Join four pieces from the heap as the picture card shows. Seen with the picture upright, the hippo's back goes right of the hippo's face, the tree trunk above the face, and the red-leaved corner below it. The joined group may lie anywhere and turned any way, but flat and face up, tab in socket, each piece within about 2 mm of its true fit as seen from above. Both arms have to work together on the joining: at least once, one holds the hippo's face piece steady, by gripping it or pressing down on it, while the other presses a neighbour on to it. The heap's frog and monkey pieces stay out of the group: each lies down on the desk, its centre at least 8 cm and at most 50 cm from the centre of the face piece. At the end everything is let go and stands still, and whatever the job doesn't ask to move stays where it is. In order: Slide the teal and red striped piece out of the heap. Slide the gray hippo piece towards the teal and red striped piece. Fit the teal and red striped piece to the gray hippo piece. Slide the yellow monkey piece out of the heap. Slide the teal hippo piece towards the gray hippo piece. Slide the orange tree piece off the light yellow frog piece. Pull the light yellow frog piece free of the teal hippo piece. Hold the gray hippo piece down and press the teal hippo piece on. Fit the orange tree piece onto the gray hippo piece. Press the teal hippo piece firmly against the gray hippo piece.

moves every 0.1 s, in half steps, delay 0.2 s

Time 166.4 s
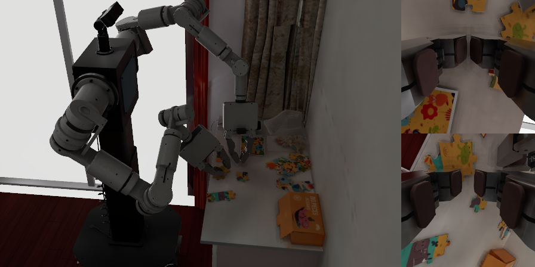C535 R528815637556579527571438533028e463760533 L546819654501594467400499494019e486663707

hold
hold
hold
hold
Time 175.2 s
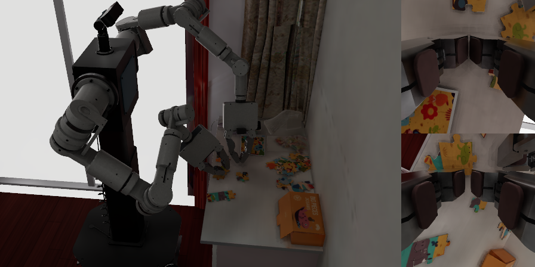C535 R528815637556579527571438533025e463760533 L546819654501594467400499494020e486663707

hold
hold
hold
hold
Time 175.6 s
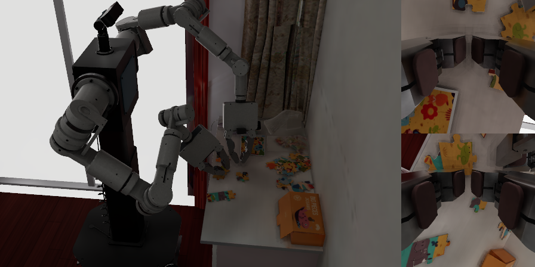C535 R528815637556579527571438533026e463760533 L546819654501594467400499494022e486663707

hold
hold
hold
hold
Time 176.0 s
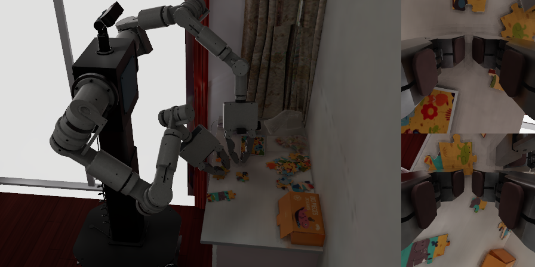C535 R528815637556579527571438533026e463760533 L546819654501594467400499494022e486663707

hold
hold
hold
hold
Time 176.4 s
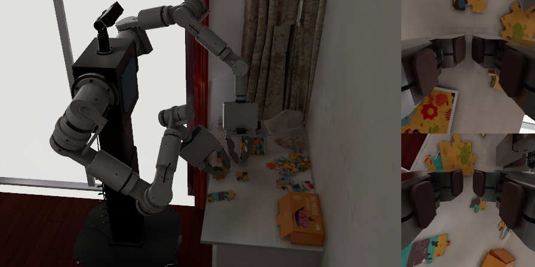C535 R528815637556579527571438533027e463760533 L546819654501594467400499494020e486663707

hold
hold
hold
hold
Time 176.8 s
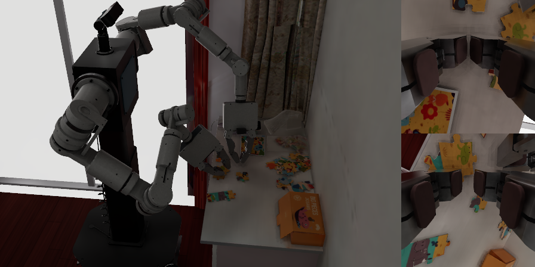C535 R528815637556579527571438533028e463760533 L546819654501594467400499494019e486663707

hold
hold
hold
hold
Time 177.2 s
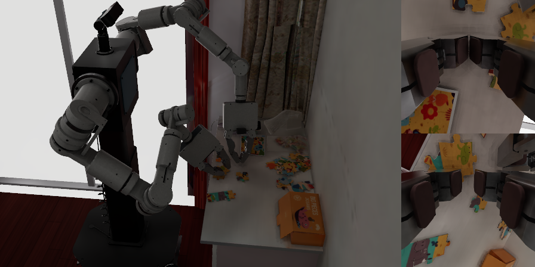C535 R528815637556579527571438533029e463760533 L546819654501594467400499494020e486663707

hold
hold
hold
hold
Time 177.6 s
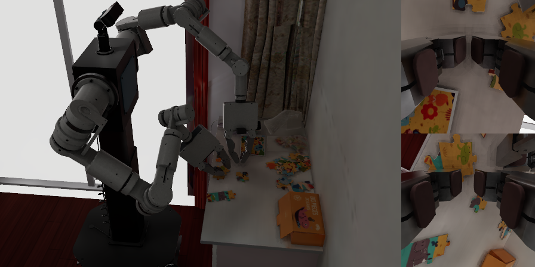C535 R528815637556579527571438533028e463760533 L546819654501594467400499494022e486663707

hold
hold
hold
hold
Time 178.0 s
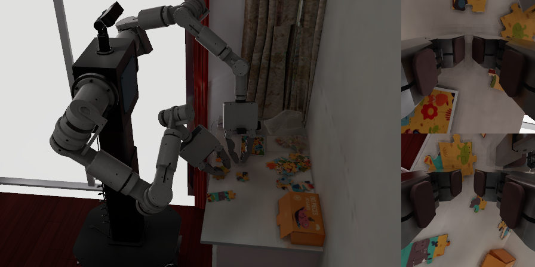C535 R528815637556579527571438533027e463760533 L546819654501594467400499494022e486663707

hold
hold
hold
hold
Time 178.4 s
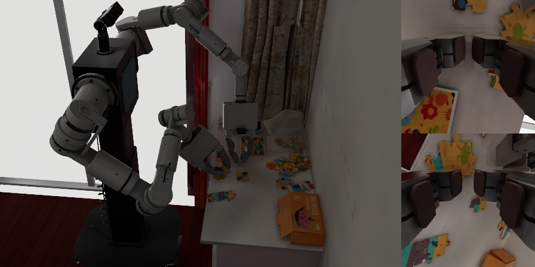C535 R528815637556579527571438533026e463760533 L546819654501594467400499494021e486663707

hold
hold
hold
hold
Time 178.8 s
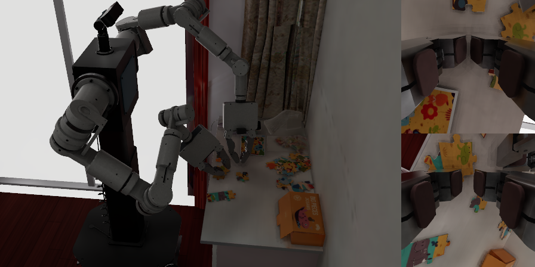C535 R528815637556579527571438533025e463760533 L546819654501594467400499494019e486663707

hold
hold
hold
hold
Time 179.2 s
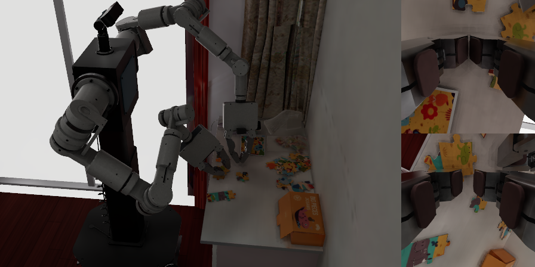C535 R528815637556579527571438533025e463760533 L546819654501594467400499494020e486663707

hold
R497502492497500506500 L489500493
R494502485493500511500 L478500486
R501502488497500508505 L461498476
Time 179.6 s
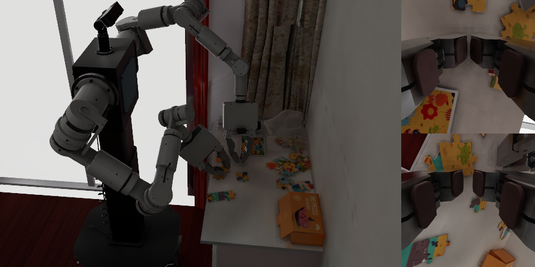C535 R528816636554580527572439534024e464760533 L546819654501594467400499494021e485662706

R501506494498500504500 L450496468
R498508496 L448496470
R494508497 L455498475
R493508495e488514497 L460502483
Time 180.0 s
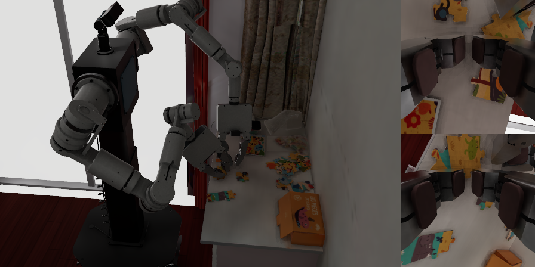C535 R527817634550583525575444535024e465758533 L538818649501594467400499495022e481659703

R493508495e488514499 L464504488
R492508499 L471504491e492486503
R492508497 L477504493
R496506497 L487506493
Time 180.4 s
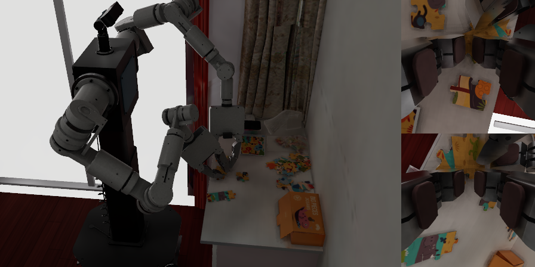C535 R526818634551583525575444535026e464760533 L530819645501594467400499495021e476657700

L498508496
L500508498
L500508500
L500504500
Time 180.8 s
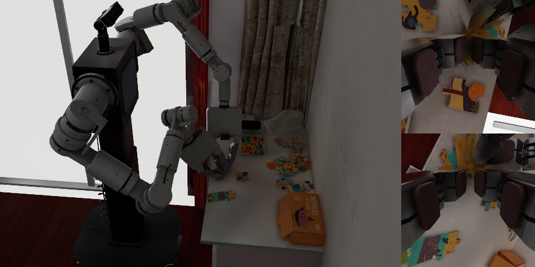C535 R525819633551582525575443535025e463761533 L528820644501594467400500495021e476656701

L502500498
L500500500
L500500500500500500500
L490496501
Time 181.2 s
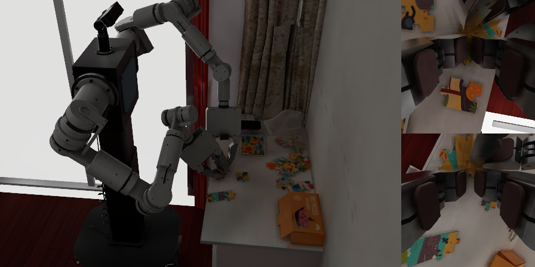C535 R525819633551583525575443535025e463761533 L527820644501594467400499495020e475656700

L508488501
L504490502
L502496502
hold
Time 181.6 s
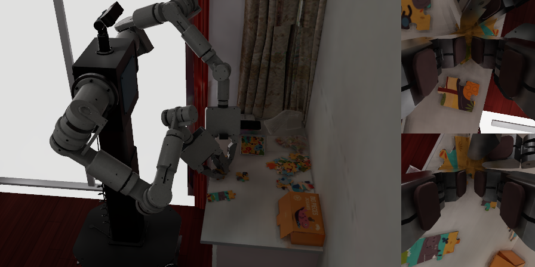C535 R525819633551583525575444535025e463761533 L525819644500595467400498496020e475655700

hold
hold
hold
hold
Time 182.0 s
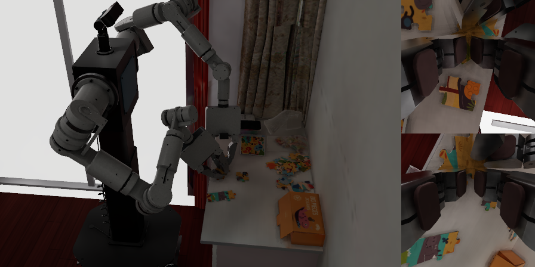C535 R525819633551583525575444535025e463761533 L526819645500595467400499496019e475655700

hold
hold
hold
hold
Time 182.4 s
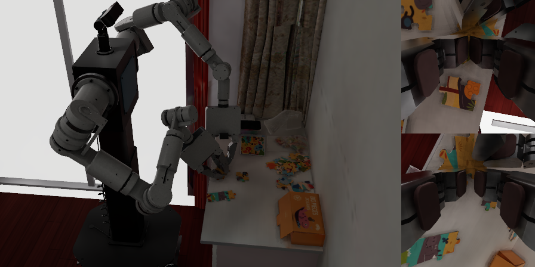C535 R525819633551583525575444535025e463761533 L526819645500595467400499496020e475655700

hold
hold
hold
hold
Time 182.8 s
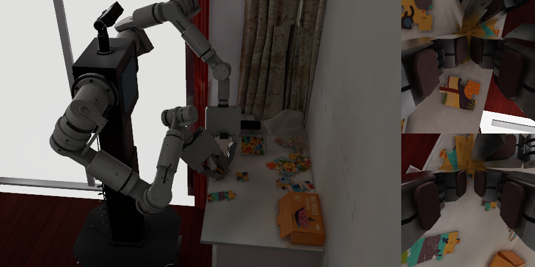C535 R525819633551583525575444535025e463761533 L526819645500595467400499496021e475655700

hold
hold
hold
hold
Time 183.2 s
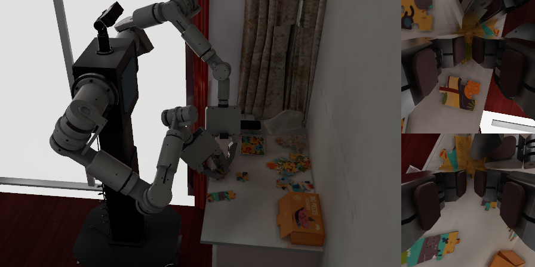C535 R525819633551583525575444535025e463761533 L526819645500595467400499496022e475655700

hold
hold
hold
hold
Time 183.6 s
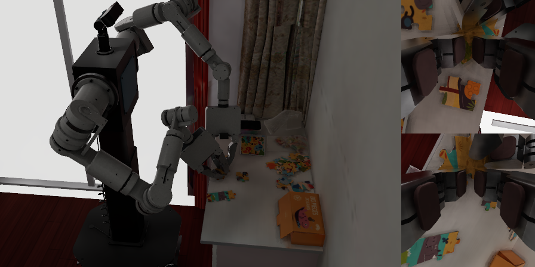C535 R525819633551583525575444535025e463761533 L526819645500595467400499496021e475655700

hold
hold
hold
hold
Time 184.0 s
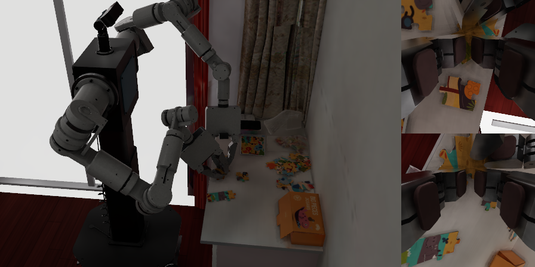C535 R525819633551583525575444535025e463761533 L526819645500595467400499496020e475655700

hold
hold
hold
hold
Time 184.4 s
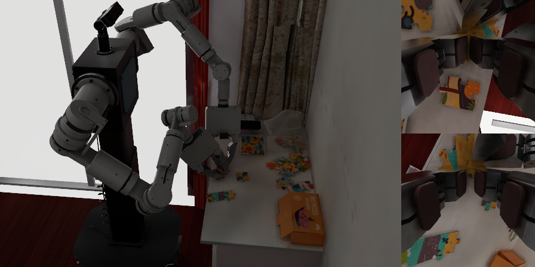C535 R525819633551583525575444535025e463761533 L526819645500595467400499496020e475655700

hold
hold
hold
hold
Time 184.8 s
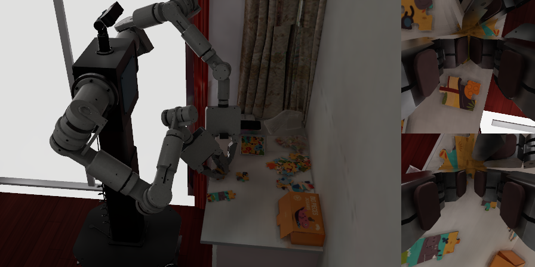C535 R525819633551583525575444535025e463761533 L526819645500595467400499496021e475655700

hold
hold
hold
hold
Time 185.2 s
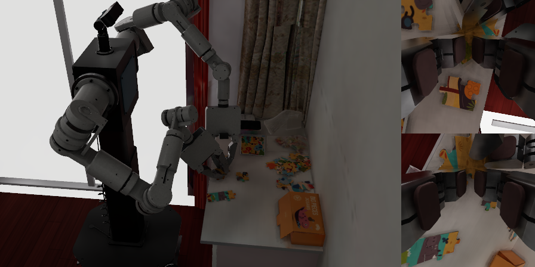C535 R525819633551583525575444535025e463761533 L526819645500595467400499496022e475655700

hold
hold
hold
hold
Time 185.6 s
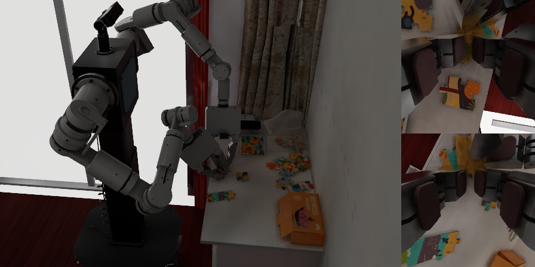C535 R525819633551583525575444535025e463761533 L526819645500595467400499496022e475655700

hold
hold
hold
hold
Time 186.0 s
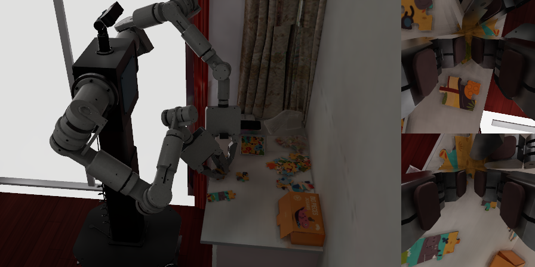C535 R525819633551583525575444535025e463761533 L526819645500595467400499496020e475655700

hold
hold
hold
hold
